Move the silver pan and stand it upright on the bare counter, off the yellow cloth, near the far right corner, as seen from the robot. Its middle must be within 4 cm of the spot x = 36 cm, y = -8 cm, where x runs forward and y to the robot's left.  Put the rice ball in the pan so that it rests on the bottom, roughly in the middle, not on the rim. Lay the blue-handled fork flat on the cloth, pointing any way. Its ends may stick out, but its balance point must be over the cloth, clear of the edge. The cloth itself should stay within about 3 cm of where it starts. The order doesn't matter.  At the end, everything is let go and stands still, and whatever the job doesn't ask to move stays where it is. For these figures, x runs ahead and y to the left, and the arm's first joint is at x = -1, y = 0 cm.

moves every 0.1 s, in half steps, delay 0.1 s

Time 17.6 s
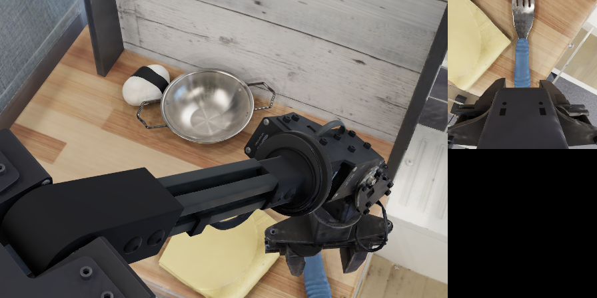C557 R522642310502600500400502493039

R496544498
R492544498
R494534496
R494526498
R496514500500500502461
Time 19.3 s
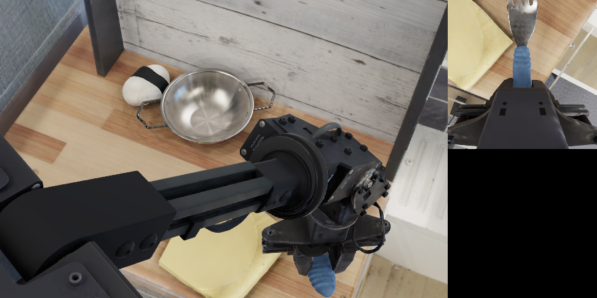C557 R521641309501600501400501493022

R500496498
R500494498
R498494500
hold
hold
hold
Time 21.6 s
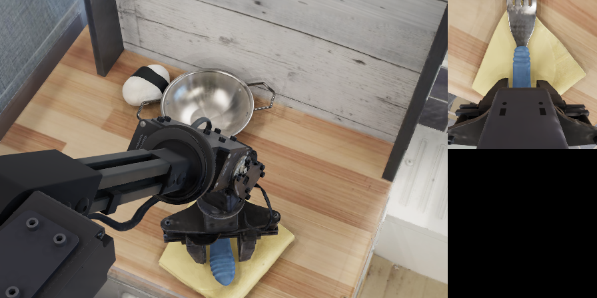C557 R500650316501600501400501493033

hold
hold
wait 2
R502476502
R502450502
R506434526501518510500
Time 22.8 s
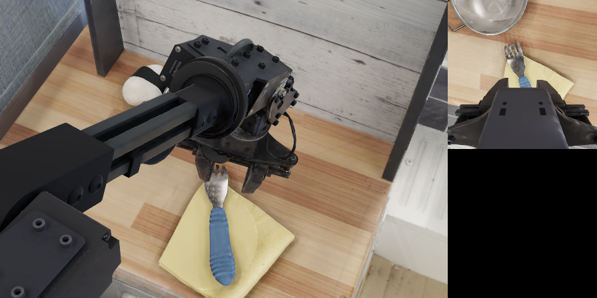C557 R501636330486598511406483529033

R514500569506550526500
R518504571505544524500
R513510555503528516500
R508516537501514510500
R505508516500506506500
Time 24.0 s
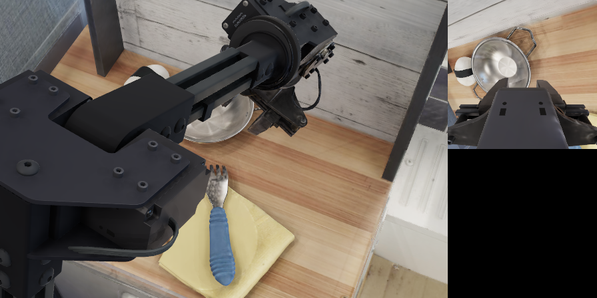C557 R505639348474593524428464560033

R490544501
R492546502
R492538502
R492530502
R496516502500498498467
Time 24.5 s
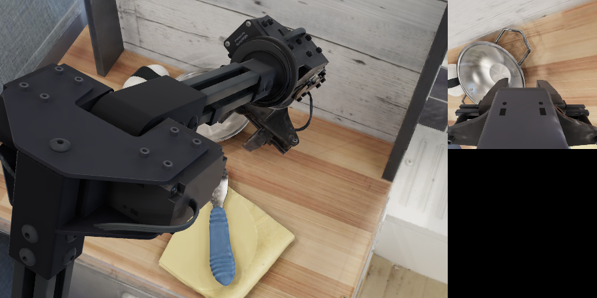C557 R504647349473593524430464562033

R498506502502498498467
R500502500502500498481
hold
hold
hold
R498476498
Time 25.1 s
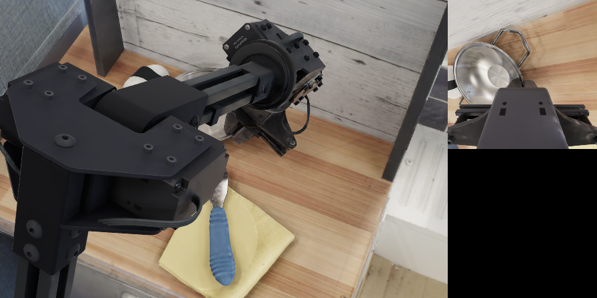C557 R504648349473593524430464562005

R496450494
R494436492
R496428492
R498456494
R500480498
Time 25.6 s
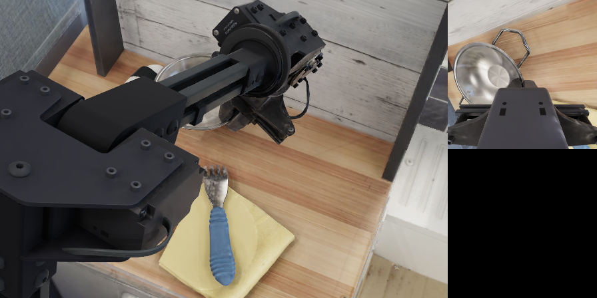C557 R502639347473593525430463561005

R500492498
R500492498
R500492498
R500492498
R500494500
hold
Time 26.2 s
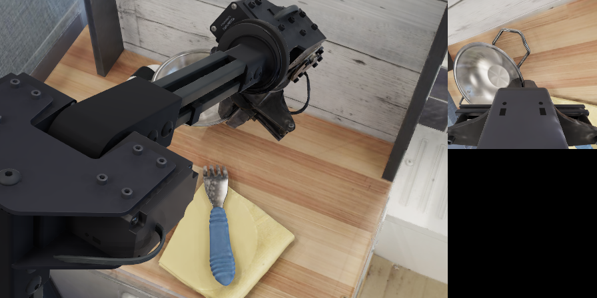C557 R502638347473593524430464561005

hold
hold
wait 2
R507502476500512500496
R515502453500526500496
R526502439500544500496
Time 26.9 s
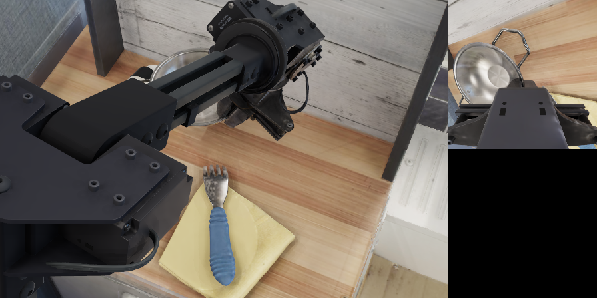C557 R502637345473593524432464564005

R548504437502560498496
R557504445502564498496
R563502456502564500496
R570512464502562500496
R576524466502560498496
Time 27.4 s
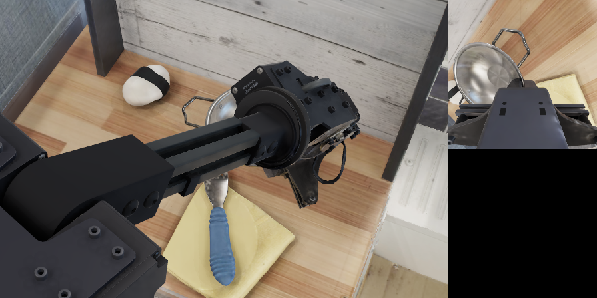C557 R514638332488594533470465589005

R558542475502540498496
R533558484500518500496
R512556493500508502496
R504544496
R502524496500502500518
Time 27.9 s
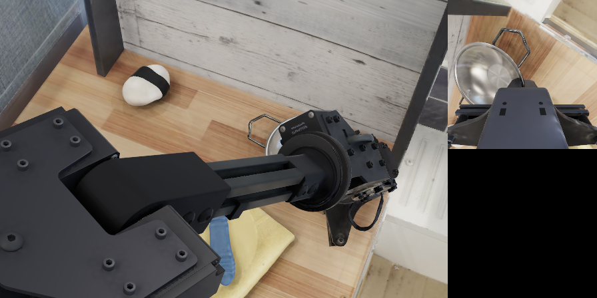C557 R523646328497593536492464593005

R504510496500502500518
R504506498500502498513
R504506496
R504506496
R504506498
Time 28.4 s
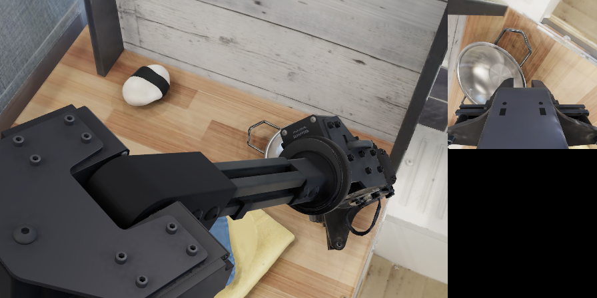C557 R523647328497593536492463593021

R502506498
R502504498
hold
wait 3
R498474498
R496446496
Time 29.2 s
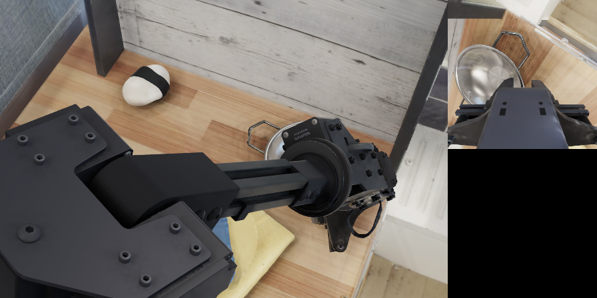C557 R524648328498593537492463593021

R467432516498490500534
R440428538494480498534
R416456561490468495521
R405478574490460493500
R399492574488458495500
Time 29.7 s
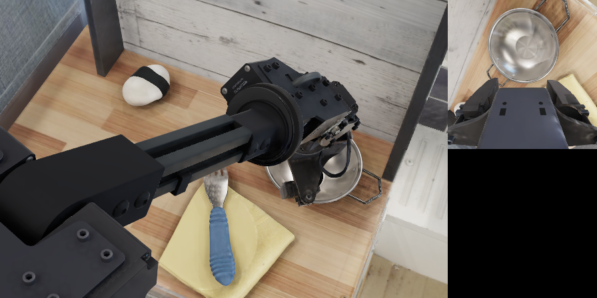C557 R512636335495595532480468593055

R402494572486456497500
R402500572486458497500
R405504574486460495500
R416508571488466495500
R426514570490474497500
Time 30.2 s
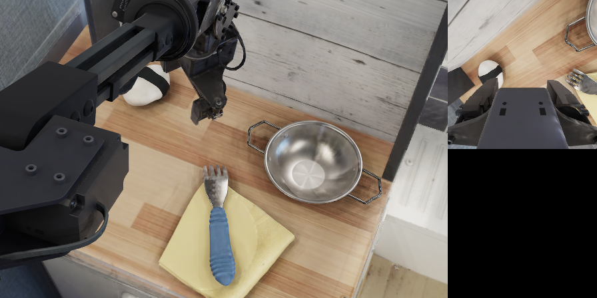C557 R489635354489597521449476583055

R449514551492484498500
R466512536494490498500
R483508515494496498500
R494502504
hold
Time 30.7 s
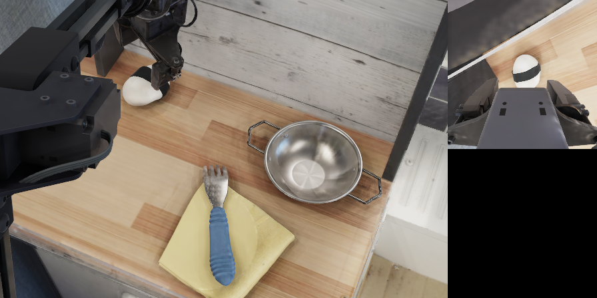C557 R480638364488598517441479578055

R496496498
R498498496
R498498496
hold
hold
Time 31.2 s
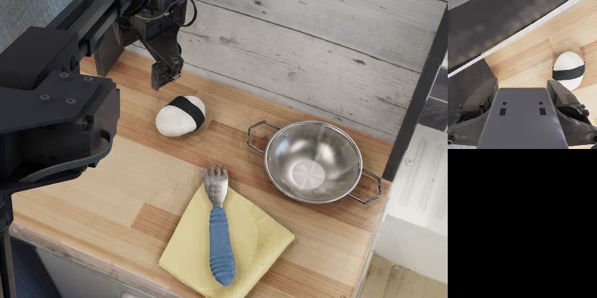C557 R480638364489598516441481578055

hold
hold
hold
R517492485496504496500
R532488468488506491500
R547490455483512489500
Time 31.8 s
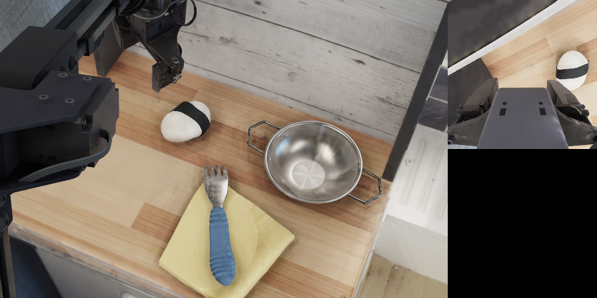C557 R481638362491599513440484579055

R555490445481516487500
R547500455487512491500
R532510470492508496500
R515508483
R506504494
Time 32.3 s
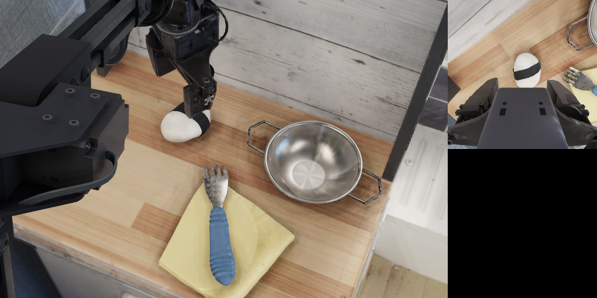C557 R490638353499600502446498584055

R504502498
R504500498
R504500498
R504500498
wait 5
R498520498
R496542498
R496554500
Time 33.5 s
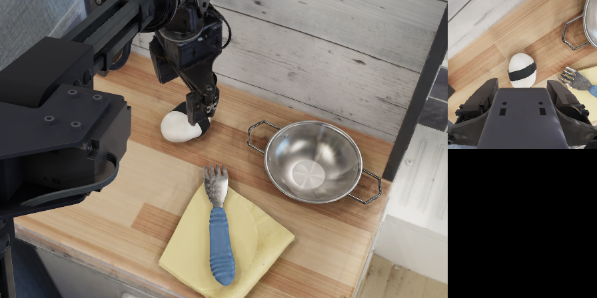C557 R491639352500600501447499585055

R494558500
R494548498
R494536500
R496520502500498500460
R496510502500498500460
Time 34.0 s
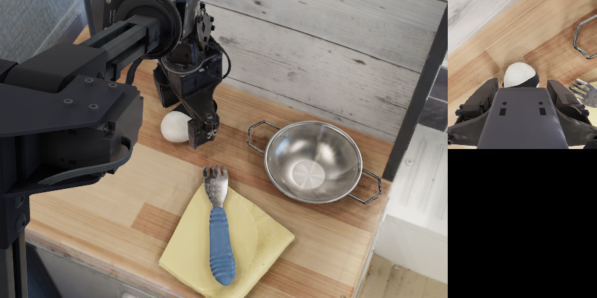C557 R491649352500600501448499585049

R498504502502498500460
R498504502502498500472
R498504502500500500472
R498504504500498500472
R500478504
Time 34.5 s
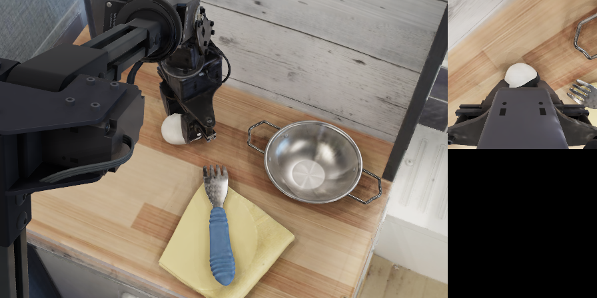C557 R490650351500600501448499585028

R500452502
R498440498
R498430502
R500456500
R500482500
R498496498
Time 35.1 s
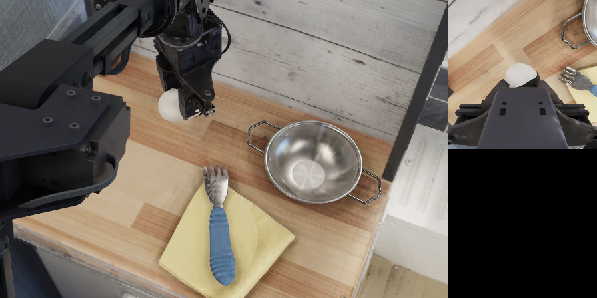C557 R490639352500600501448499585028

R498496500
R498496498
R498496498
hold
hold
hold
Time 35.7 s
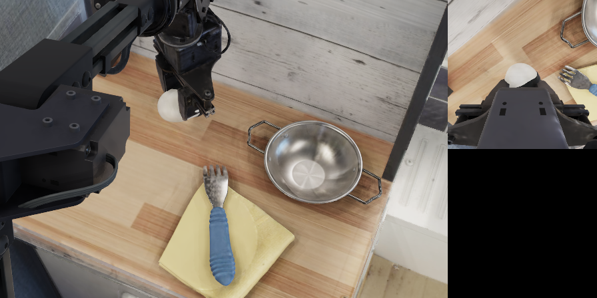C557 R490639351499600501448499585028

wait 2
R527502488
R553502477
R586504461
R611504451
R615510447
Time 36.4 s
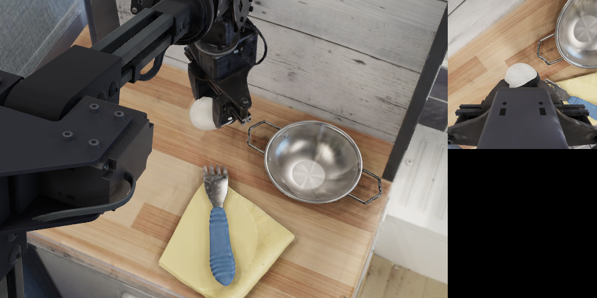C557 R501639347500600500446499584028

R613514451
R582536465
R556556475
R527554488
R508546496
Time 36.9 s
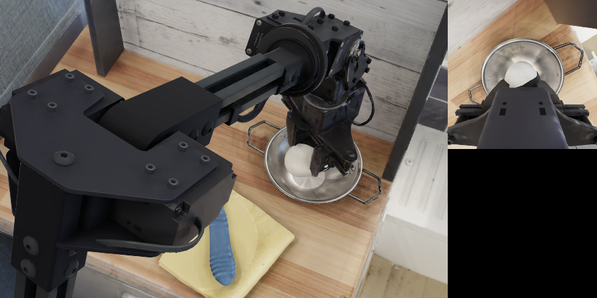C557 R521643338500600501448499585028

R504526498
R502514498
R504508498
R504506498
R504506498
R502506500
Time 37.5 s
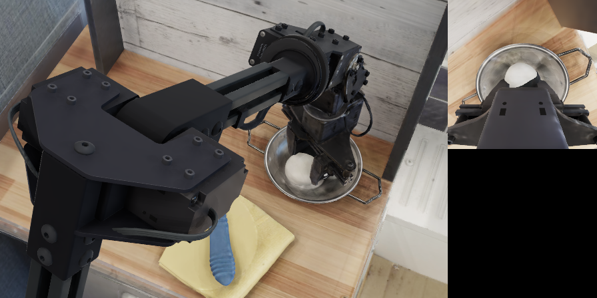C557 R522648338500600501447499585029

R502506498
R500506498
hold
hold
hold
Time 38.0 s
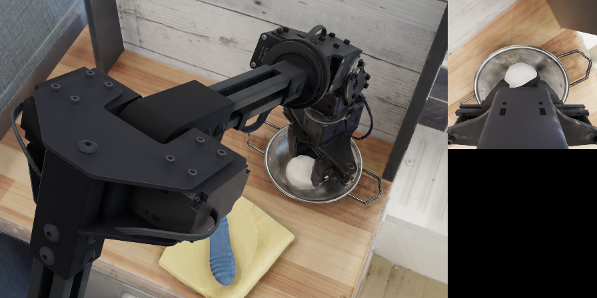C557 R522649338500600501447499585029

R500500502502502500518
R500500500500500500518
R500500500500500500515
hold
hold
hold
